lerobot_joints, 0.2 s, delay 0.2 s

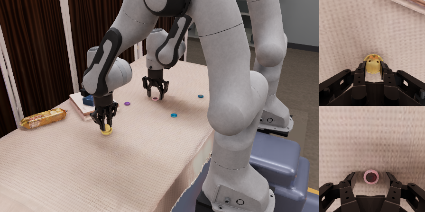R joints 5 21 2 -138 -1 159 52, 491 -189 21, 0 1 -100, -100 -1 0, 56. L joints -5 23 -5 -129 3 152 -46, 531 164 40, 0 0 -100, -18 -98 0, 27. Camera -123 952 715, 40 -77 -50, -89 -46 1
{"right_j1.pos": 5.2, "right_j2.pos": 21.3, "right_j3.pos": 1.5, "right_j4.pos": -137.8, "right_j5.pos": -0.8, "right_j6.pos": 159.0, "right_j7.pos": 51.9, "right_grip.pos": 66, "left_j1.pos": -4.7, "left_j2.pos": 23.3, "left_j3.pos": -4.6, "left_j4.pos": -129.2, "left_j5.pos": 3.3, "left_j6.pos": 152.1, "left_j7.pos": -46.0, "left_grip.pos": 31}

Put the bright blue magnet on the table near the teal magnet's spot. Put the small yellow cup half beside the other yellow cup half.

{"right_j1.pos": 5.9, "right_j2.pos": 21.2, "right_j3.pos": 1.1, "right_j4.pos": -137.9, "right_j5.pos": -0.6, "right_j6.pos": 159.0, "right_j7.pos": 52.0, "right_grip.pos": 66, "left_j1.pos": -4.7, "left_j2.pos": 23.3, "left_j3.pos": -4.5, "left_j4.pos": -129.2, "left_j5.pos": 3.3, "left_j6.pos": 152.1, "left_j7.pos": -46.0, "left_grip.pos": 0}
